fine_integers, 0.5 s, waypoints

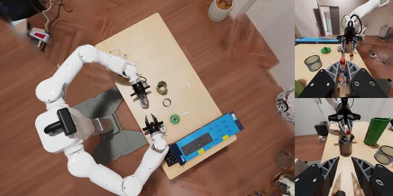R 423 -119 69, 7 86 -51, 100 -9 0, 36. L 445 -21 103, 4 -94 -33, -100 -4 2, 13. Camera 388 -162 1407, 6 12 -99, 90 -43 0
42271,-11935,6895,-16687,-15288,-9528,3576,44459,-2064,10302,14976,-14192,10412,1318

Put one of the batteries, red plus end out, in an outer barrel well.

42277,-11973,6902,-16671,-15304,-9524,3453,44540,-2056,9869,14997,-14183,10420,0
